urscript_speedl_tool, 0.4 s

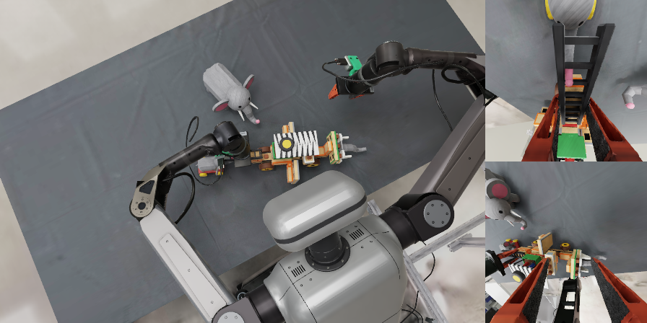R 291 1032 412, -25 97 0, 97 25 8, 62. L 15 1176 268, 24 97 1, -10 1 100, 31. Camera 1281, 0 98 21, 100 0 0

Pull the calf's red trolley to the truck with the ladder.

speedl(in_tool([0.000, 0.000, 0.000, 0.00, 0.00, 0.00]), a=5) # right
rq_move(95) # right
speedl(in_tool([-0.030, 0.000, 0.007, 0.00, 0.00, 0.00]), a=5) # left
rq_move(189) # left
